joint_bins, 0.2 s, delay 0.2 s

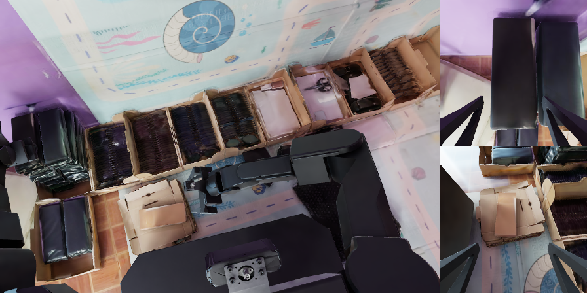R joints -52 21 104 -84 -49 8 17, 332 62 185, 5 71 -70, 100 -6 1, 99. L joints 50 -46 -45 35 61 -14 -45, 571 545 267, 50 2 -87, 6 -100 1, 84. Camera 96 30 1182, 35 -9 -93, -24 -97 0

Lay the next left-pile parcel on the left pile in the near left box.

128 128 128 128 128 128 128 255 130 131 127 120 126 124 131 212
